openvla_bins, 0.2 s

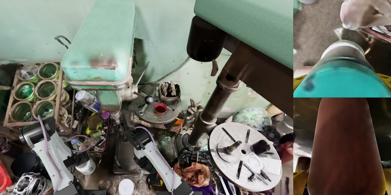R 97 501 966, 61 59 53, 14 -73 67, 94. L -425 395 927, -18 37 91, 87 -36 32, 75. Camera 1175, 2 -63 -77

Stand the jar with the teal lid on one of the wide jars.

128 128 128 128 128 128 254 128 128 128 127 128 128 190
